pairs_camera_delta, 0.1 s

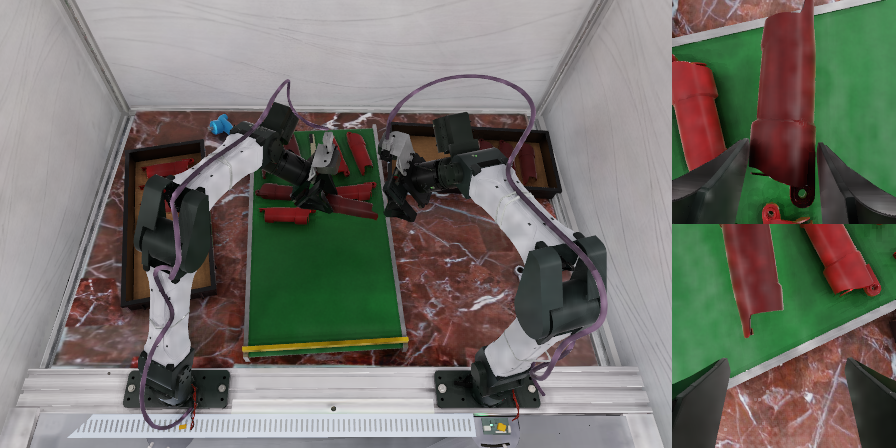R 120 -58 958, -70 9 71, 36 -81 46, 73. L -10 -54 995, 85 41 34, -21 84 -50, 40. Camera 952, 1 -51 -86

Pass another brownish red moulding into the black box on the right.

R: position x=-41 y=+28 z=+9 rotation rx=-1.5 ry=-4.8 rz=-5.5 grip=+1 | L: position x=+6 y=+7 z=-10 rotation rx=-1.7 ry=+1.9 rz=+1.1 grip=-24
